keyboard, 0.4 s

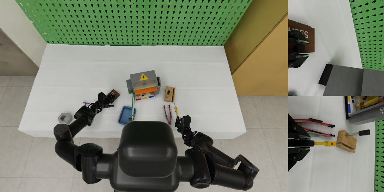R 282 1195 366, -11 63 77, 99 2 13, 16. L -236 1221 571, 58 42 70, 77 0 -64, 22. Camera 1269, 1 90 43, 100 -1 0

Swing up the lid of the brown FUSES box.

R> d28 f42 s7 e1 x15 L> a11 r11 w4 k5 q7 l8 x19
